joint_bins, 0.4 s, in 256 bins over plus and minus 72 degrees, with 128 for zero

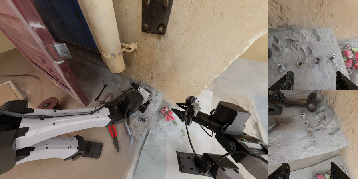R joints 1 46 19 -8 -43 -25, 245 -199 428, 60 68 -42, 75 -67 -1, 49. L joints -55 93 48 13 -15 -9, 293 -30 415, 67 -52 -52, -61 -79 0, 49. Camera 55 1 849, 58 10 -81, 10 -99 -5

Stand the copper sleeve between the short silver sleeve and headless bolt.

128 128 128 128 128 128 135 128 115 128 110 126 124 136
